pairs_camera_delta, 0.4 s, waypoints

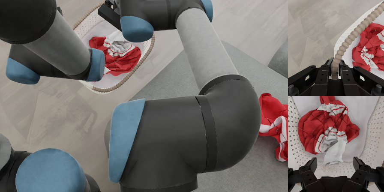R -70 -228 1024, -16 25 95, -80 -60 2, 75. L -262 -130 998, 1 23 97, 99 -17 3, 9. Camera 1195, 1 -51 -86

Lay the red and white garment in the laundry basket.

R: position x=+91 y=-17 z=-83 rotation rx=-5.3 ry=+2.5 rz=-2.2 grip=+5 | L: position x=-35 y=-6 z=+54 rotation rx=-4.1 ry=+7.0 rz=+13.5 grip=-9
